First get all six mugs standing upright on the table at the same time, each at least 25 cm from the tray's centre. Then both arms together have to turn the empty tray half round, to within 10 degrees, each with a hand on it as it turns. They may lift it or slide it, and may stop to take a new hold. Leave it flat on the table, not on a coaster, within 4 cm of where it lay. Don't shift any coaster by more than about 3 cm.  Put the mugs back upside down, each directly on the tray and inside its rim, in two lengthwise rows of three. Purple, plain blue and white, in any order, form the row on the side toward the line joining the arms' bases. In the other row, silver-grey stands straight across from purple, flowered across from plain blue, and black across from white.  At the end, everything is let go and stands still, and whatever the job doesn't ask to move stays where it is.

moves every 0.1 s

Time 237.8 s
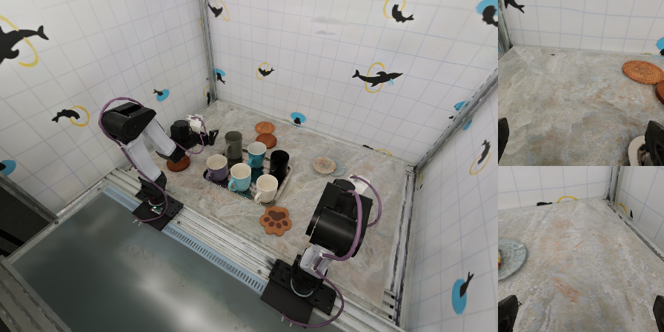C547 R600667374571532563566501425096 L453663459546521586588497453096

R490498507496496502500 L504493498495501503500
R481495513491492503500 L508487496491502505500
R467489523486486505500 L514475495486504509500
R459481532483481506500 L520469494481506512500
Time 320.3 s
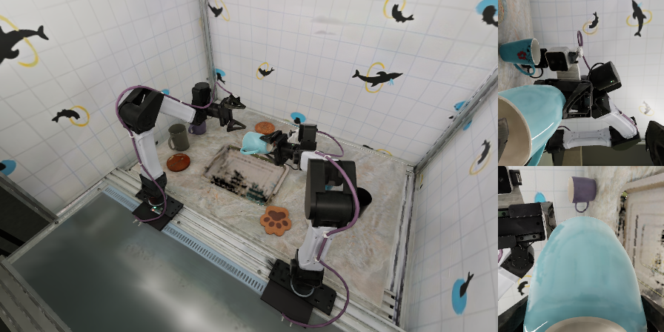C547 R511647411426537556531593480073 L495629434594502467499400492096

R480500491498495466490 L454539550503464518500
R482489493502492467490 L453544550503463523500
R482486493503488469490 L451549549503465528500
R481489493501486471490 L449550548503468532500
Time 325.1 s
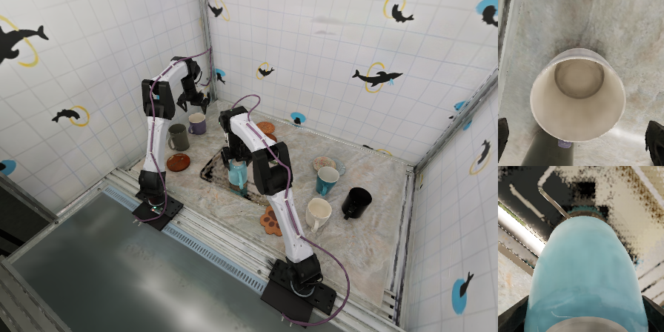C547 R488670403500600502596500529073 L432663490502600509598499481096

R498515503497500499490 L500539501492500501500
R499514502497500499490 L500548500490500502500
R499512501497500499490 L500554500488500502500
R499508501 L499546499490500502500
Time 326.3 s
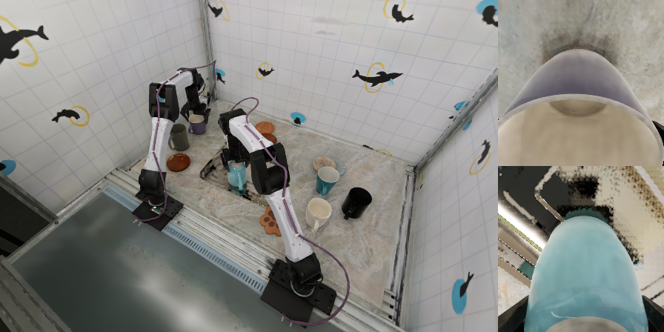C547 R487673405500600501596499529073 L432678490500600498598500481096

R501502497 L500497502
R501502497 L500496502
R501502497 L500496502
R501502497 L500497501
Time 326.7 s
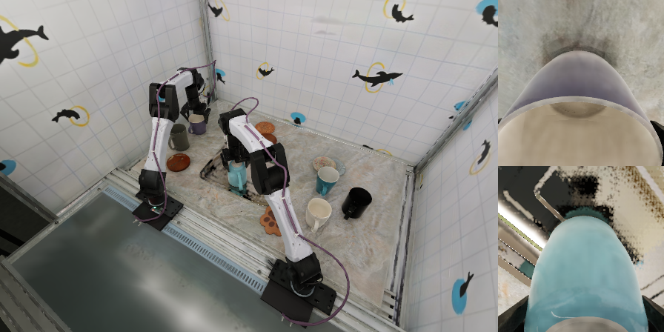C547 R487673405500600501596499529073 L432678490500600499598500481096

R501502497 L500498500
R501502497
R501502498
R501502498
R501502498
R501502498
R501502498
R501502498
R501502498
R501501498
R501502498499500499522 L499499499500500500473
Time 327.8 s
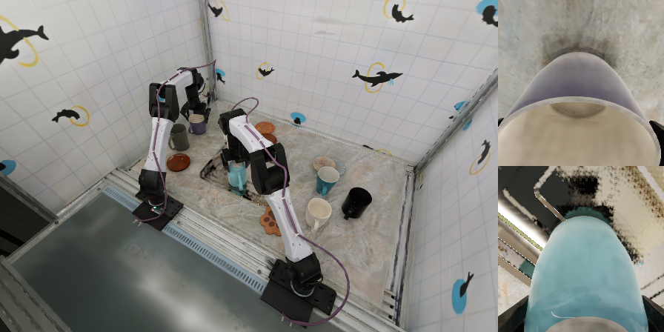C547 R487673404501600500596499529075 L432677491500600499598500481090

R501502498499500499522 L499499499500500500473
R501501499499500500516 L499499499500500500485
R500501502 L500499499500500500485
R499501503 L500499499500500500485
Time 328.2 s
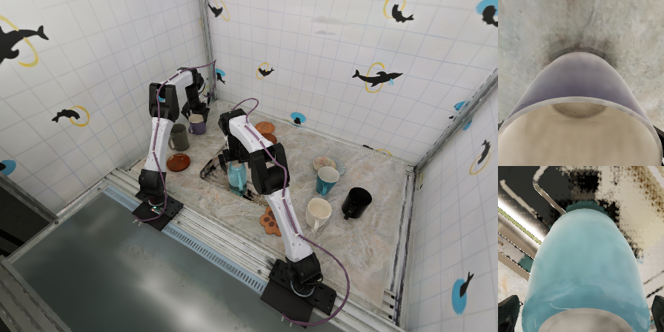C547 R487674403501600498596500529094 L432677491500600499598500481085

R499501504 L500499499
R499501504 L499500499
R499500504
R499487504505500502500 L499485498503500499490
R499473504509500503500 L499472496505500499490
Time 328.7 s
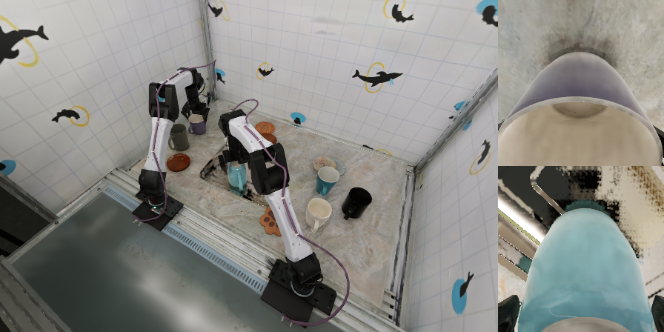C547 R487675403502600496596499529094 L432677490500600499598500481085

R499458505513500505500 L499455495509500498490
R497439508519500508500 L499438497513500497490
R497424511524502512500 L509431492517497491490
R498421512525503514500 L518432486520494486490
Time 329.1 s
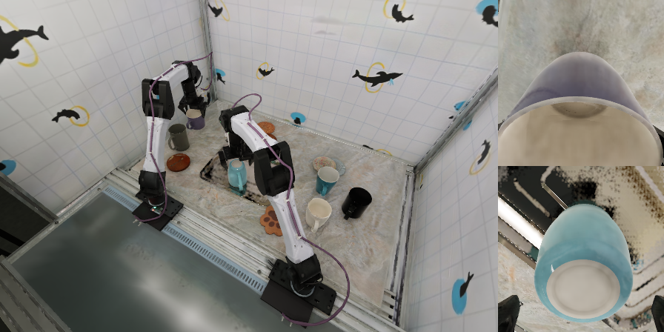C547 R488668402499600503596501529094 L431667488502600506598500481085

R504436512522509519500 L533449476518491477490
R509452514519515523500 L547462477519488469490
R514465515517519527500 L559470480518488462490
R512467519518520531500 L568470484517489458490
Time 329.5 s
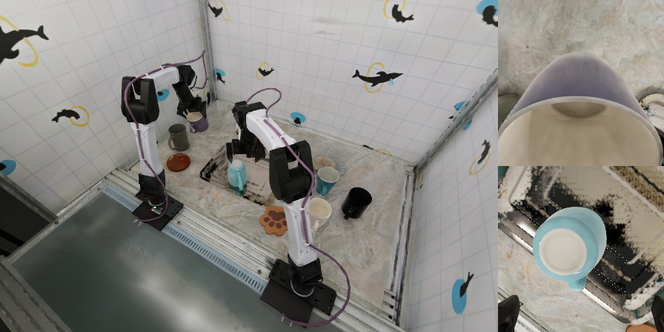C547 R493657400485598514598512517094 L437659473519597516598483490085

R508464521520519533500 L571464487516491454490
R505459523521519535500 L573458488514493452490
R504456524522517535500 L574454486511497450490
R506455524523516536500 L575451484508501450490
